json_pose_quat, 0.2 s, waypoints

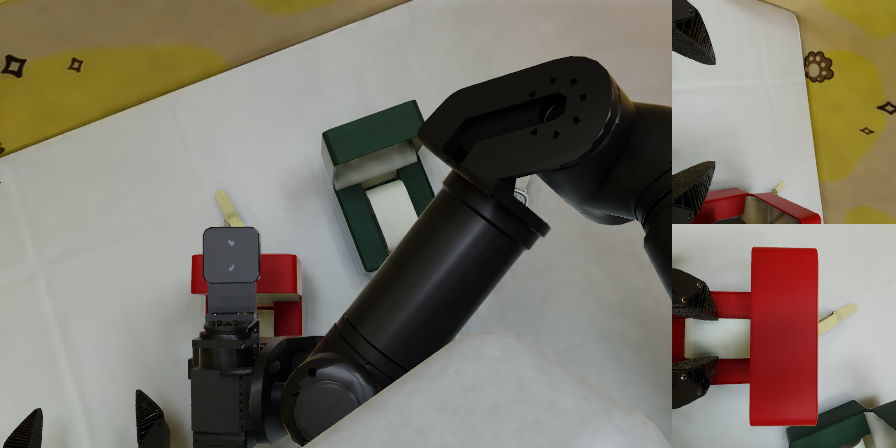R 267 67 55, 20 -7 -98, -33 -94 0, 35. L 276 231 92, 81 -12 -57, -16 -99 -2, 92. Camera 159 15 1013, 21 -8 -97, -34 -94 0
{"right": {"position": [0.267, 0.067, 0.055], "rotation": [0.016, 0.980, -0.165, 0.107], "gripper": 0.035}, "left": {"position": [0.276, 0.231, 0.092], "rotation": [0.029, 0.883, -0.075, 0.463], "gripper": 0.092}}

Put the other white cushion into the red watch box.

{"right": {"position": [0.266, 0.068, 0.052], "rotation": [0.016, 0.981, -0.161, 0.107], "gripper": 0.055}}
